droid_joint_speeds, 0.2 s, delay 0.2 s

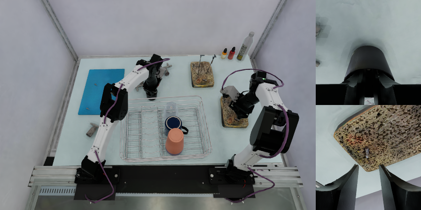R joints -17 95 68 -60 -15 -74, 282 -379 82, 13 23 -96, 85 -53 -1, 34. L joints -28 144 128 -61 0 0, 448 64 23, 20 -11 -97, -47 -88 0, 9. Camera -177 1 952, 51 3 -86, 1 -100 -3

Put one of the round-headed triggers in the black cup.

[-0.01, 0.04, -0.16, 0.18, 0.00, -0.01, 0.60, 0.00, 0.00, 0.00, 0.00, 0.00, 0.00, 0.91]
